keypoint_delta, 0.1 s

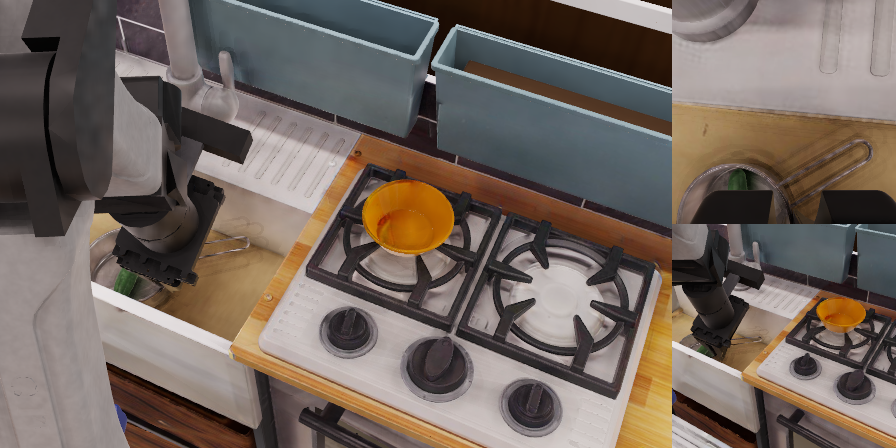R -166 699 453, 1 91 40, 93 13 -33, 5. Camera 613, 0 80 60, 100 0 0

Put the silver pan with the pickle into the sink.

R497502499507500500498499503
